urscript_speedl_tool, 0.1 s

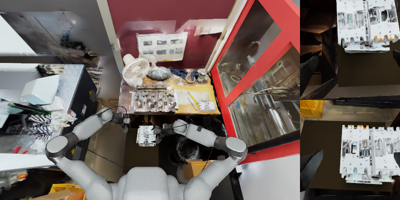R -15 1194 323, -67 75 0, 0 0 100, 99. L -179 1193 409, 51 86 0, 0 0 -100, 99. Camera 1229, -2 87 49, 100 2 0

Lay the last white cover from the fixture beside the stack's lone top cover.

halt
